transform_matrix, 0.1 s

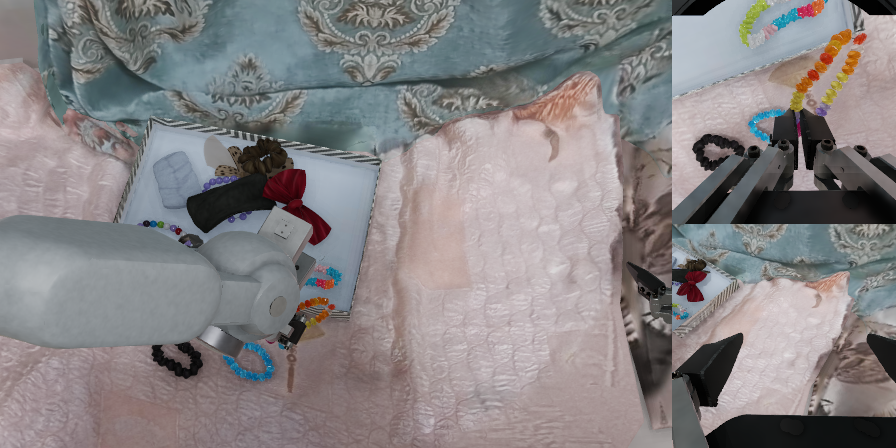R 413 -326 260, 77 22 -59, 28 -96 1, 98. L 435 91 84, 18 -7 -98, -59 -81 -5, 7. Camera 120 58 1055, 41 -5 -91, -13 -99 0
right matrix: 0.567 0.280 0.775 0.413 0.171 -0.960 0.221 -0.326 0.806 0.007 -0.592 0.260; gripper: 0.098
left matrix: 0.789 -0.589 0.176 0.435 -0.587 -0.807 -0.068 0.091 0.182 -0.050 -0.982 0.084; gripper: 0.007

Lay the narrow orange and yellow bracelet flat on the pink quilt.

left matrix: 0.836 -0.525 0.161 0.392 -0.521 -0.851 -0.070 0.063 0.174 -0.025 -0.984 0.068; gripper: 0.000
